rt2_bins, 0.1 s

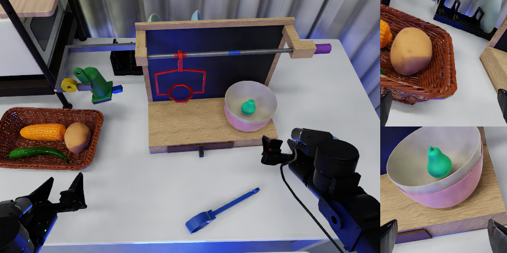R 305 -239 158, 86 22 -47, 5 -94 -34, 73. L 234 272 105, 96 -16 -24, -5 -91 41, 88. Camera -4 -4 699, 55 -4 -84, -3 -100 3

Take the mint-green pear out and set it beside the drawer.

0 138 129 132 119 137 132 64 128 128 128 128 128 128 0
